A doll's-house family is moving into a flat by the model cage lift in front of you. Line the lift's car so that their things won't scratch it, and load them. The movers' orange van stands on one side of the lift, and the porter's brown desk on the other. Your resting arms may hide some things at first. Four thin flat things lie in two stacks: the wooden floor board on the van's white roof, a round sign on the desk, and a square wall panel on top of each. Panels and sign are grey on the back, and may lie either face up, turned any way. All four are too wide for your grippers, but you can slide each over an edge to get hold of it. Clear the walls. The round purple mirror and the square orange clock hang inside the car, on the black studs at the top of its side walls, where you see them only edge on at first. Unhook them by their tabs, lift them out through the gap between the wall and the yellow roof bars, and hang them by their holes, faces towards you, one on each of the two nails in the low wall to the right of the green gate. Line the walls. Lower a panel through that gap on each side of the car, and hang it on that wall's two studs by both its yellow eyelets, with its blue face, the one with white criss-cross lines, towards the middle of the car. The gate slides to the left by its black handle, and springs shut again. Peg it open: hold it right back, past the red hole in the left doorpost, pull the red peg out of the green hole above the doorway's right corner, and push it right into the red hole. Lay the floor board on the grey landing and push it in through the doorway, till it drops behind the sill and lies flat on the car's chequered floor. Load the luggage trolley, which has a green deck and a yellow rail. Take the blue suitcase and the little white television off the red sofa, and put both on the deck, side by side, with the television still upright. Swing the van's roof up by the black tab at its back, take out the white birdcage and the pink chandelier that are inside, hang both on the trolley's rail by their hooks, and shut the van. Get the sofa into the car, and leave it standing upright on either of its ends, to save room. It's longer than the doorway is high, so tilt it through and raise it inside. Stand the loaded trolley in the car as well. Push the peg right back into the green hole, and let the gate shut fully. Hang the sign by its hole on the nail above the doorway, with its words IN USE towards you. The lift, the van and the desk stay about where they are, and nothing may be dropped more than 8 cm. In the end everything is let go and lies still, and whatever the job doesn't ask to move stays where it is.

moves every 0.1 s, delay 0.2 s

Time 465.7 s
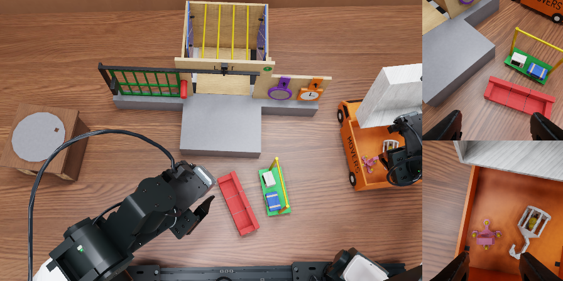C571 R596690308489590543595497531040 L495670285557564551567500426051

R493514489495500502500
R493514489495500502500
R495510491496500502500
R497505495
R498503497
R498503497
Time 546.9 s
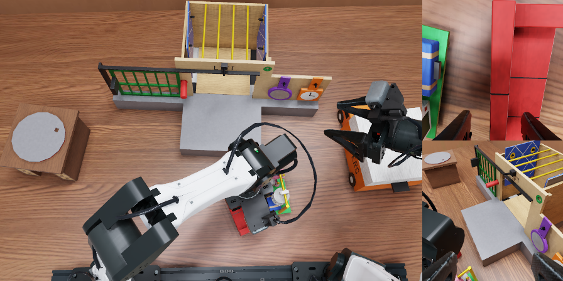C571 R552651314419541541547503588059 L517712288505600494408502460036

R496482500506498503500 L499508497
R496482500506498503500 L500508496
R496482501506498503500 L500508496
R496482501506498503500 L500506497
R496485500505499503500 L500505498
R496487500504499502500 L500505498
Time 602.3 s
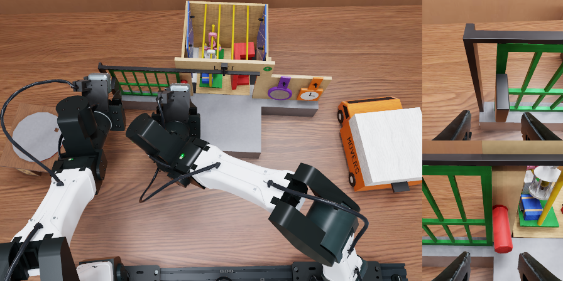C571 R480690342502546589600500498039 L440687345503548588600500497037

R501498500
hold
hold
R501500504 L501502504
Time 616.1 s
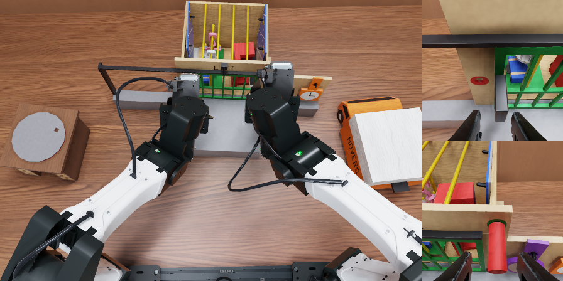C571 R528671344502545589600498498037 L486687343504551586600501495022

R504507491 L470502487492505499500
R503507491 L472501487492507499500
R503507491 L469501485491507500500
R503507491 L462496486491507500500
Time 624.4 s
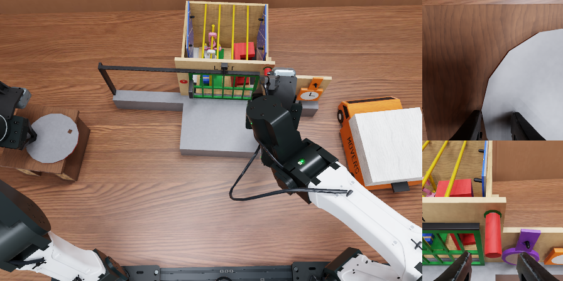C571 R529670340503544590600499496037 L395692320514597521598490483021

L520504495497500498500
L518504496497500498500
L515504496496500498500
L513504497496500498500
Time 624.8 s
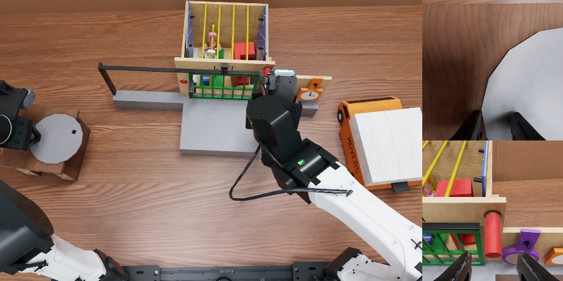C571 R529670340503544590600499496037 L398692319514597521598489483021

L512504497497500499500
L511504498497500499500
L512504497497500498500
L511504497497500498500
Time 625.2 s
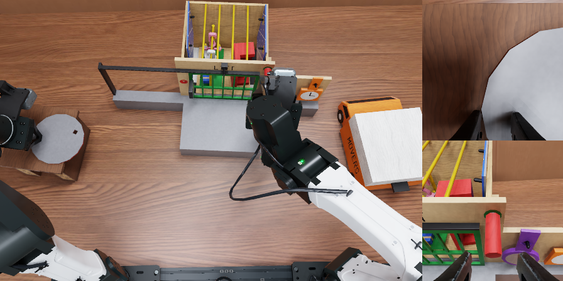C571 R529670340503544590600499496037 L398692319514597521598489483021

L511504497497500499500
L511504497497500498500
L505501498496500498500
L498498500496500498500
L494487502
L491478504
L493466503502501505515
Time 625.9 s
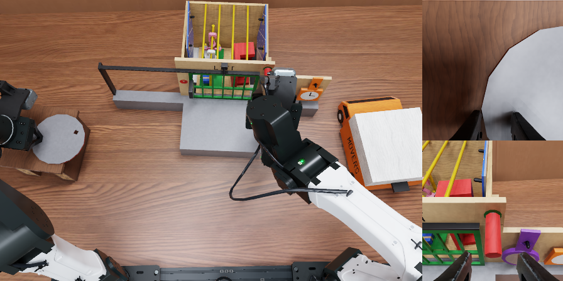C571 R529670340503544590600499496037 L399692319516597519598487484021

L495458501504501509515
L504467492505502515507
L510473486508502523500
L518480479508502527500
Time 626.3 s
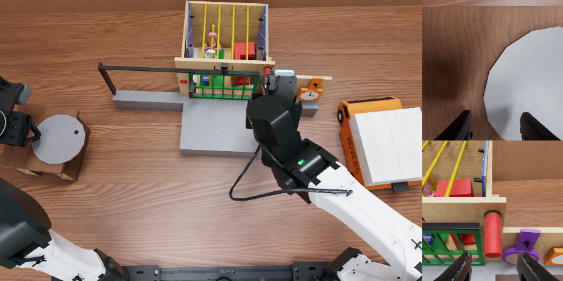C571 R529670340504544590600499496037 L398687318516597517598487483035

L521488476505502526500
L519494475503500526500
L516496474504498526500
L516495474504498527500
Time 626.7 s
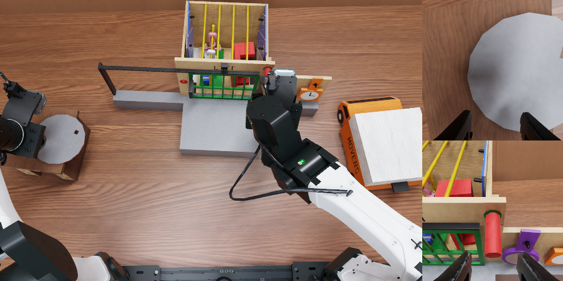C571 R529670340504544590600499496037 L405683313493596527596513477035

L514494474505497527500
L512494475506497527500
L511494474506496527500
L510493475507495528500
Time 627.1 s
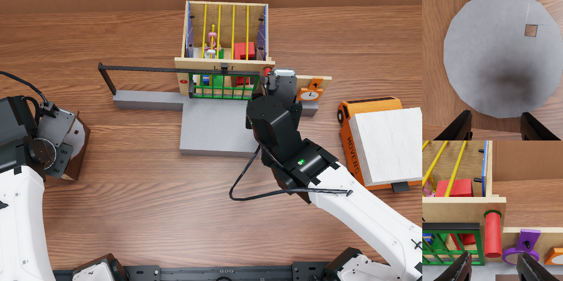C571 R529670340504544590600499496037 L412685307474591533590535474035

L509492476508494528500
L506492479510493528500
L505491482511493528500
L504490487512493529500
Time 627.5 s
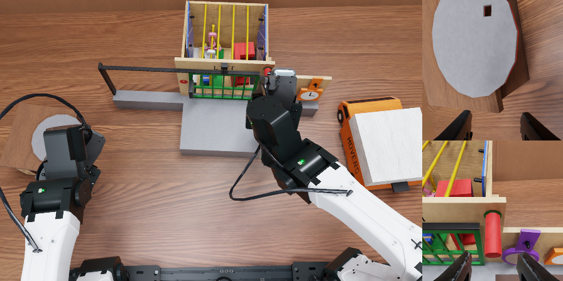C571 R529670340504544590600499496037 L422687299453579540575560471035

L503490491514493529500
L502490498516493529500
L503492505516493528500
L503492517517494528500
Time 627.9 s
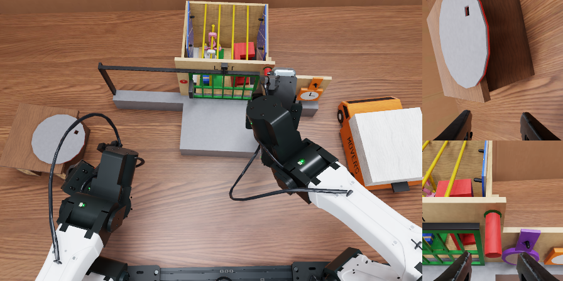C571 R529670340504544590600499496037 L427690296436562546555578471035

L503493522518495526500
L500490516514496521500
L499489512510498520500
L500489513509499518500
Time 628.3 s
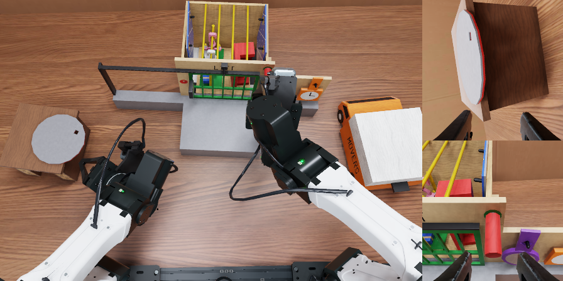C571 R529670340504544590600499496037 L430693302424540551535592481035

L500491509505499517500
L495492505501499515500
L493492504501499512500
L491493502498499512500
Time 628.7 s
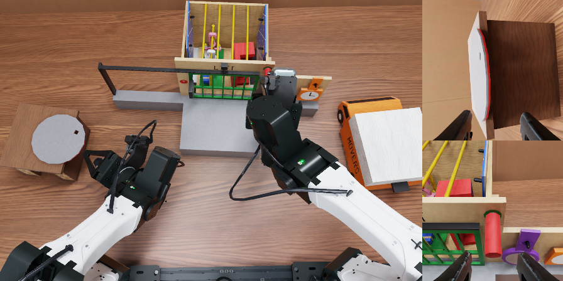C571 R529670340504544590600499496037 L431694308420527554526596491035

L489495499495498511500
L489496498494498510500
L489496499496498508500
L490497500496498506500
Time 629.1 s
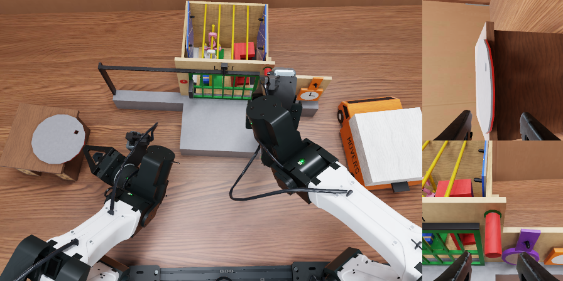C571 R529670340504544590600499496037 L430694311420521556521598493035

L493499498495498505500
L496498498497499504500
L498497498
L497497498500498502500
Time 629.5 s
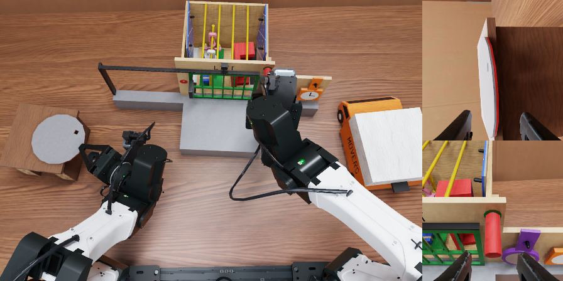C571 R529670340504544590600499496037 L428694311419520555518598491035

L497497498
L498497498
L498496498
L498496498
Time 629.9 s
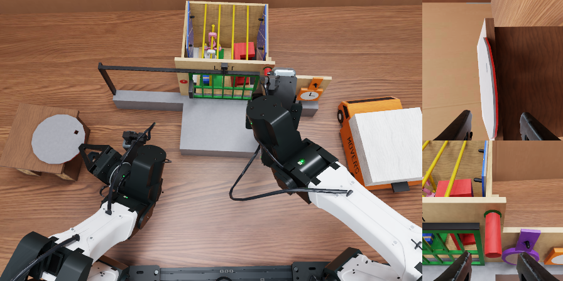C571 R529670340504544590600499496037 L428694311419520555517598489035

L498496498
L498496498
L498496498
L498496498
L498496498
L498496498
L499496498
L499496499
L500496500
L500496501
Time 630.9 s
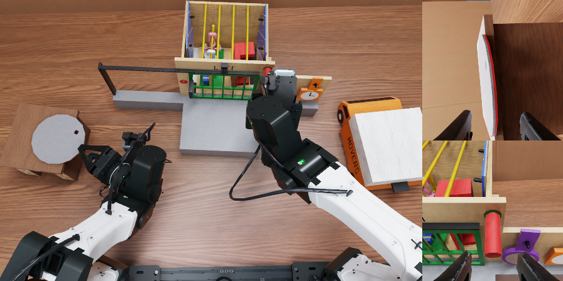C571 R529670340504544590600499496037 L427694311418519554515598488035

L500496501
L501496501
L500496501
L500496501
L501496501
L501496501
L501496501
L497497504
L494497506
L491500506
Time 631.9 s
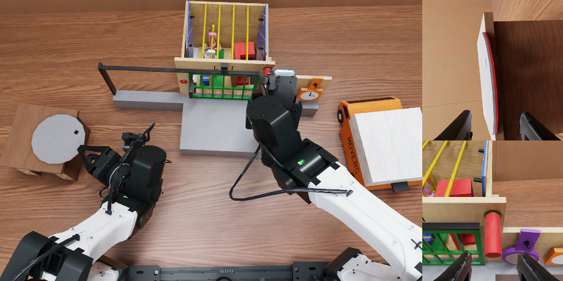C571 R529670340504544590600499496037 L427694310418519554515598488035

L491505505496501502500
L495506503495502502500
L496506504495502502500
L496505505497502501500
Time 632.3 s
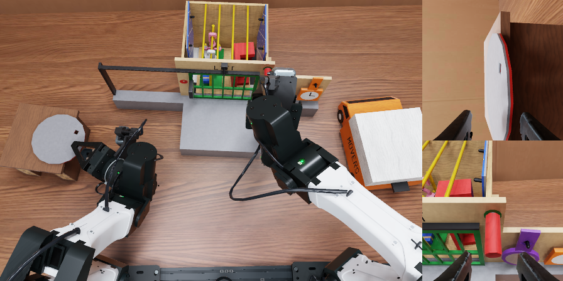C571 R529670340504544590600499496037 L424692312416517552517598495035

L496505505497502501500
L496506504496502501500
L495505505497502501500
L495505505498502500500
